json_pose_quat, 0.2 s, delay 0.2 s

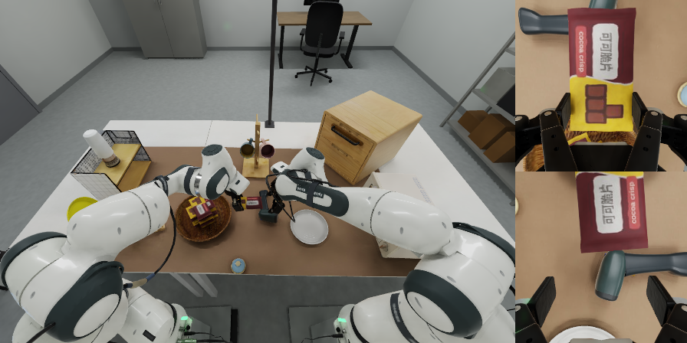R 416 -26 163, -2 42 -91, 100 3 0, 87. L 419 102 163, 1 -20 -98, -99 -11 1, 66. Camera -81 17 964, 65 1 -76, 1 -100 -1
{"right": {"position": [0.416, -0.026, 0.163], "rotation": [0.154, -0.682, -0.699, -0.147], "gripper": 0.087}, "left": {"position": [0.419, 0.102, 0.163], "rotation": [0.073, 0.740, -0.664, 0.073], "gripper": 0.066}}

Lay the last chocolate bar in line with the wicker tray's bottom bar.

{"right": {"position": [0.414, -0.037, 0.190], "rotation": [0.155, -0.681, -0.701, -0.145], "gripper": 0.088}, "left": {"position": [0.413, 0.172, 0.161], "rotation": [0.067, 0.783, -0.612, 0.095], "gripper": 0.026}}
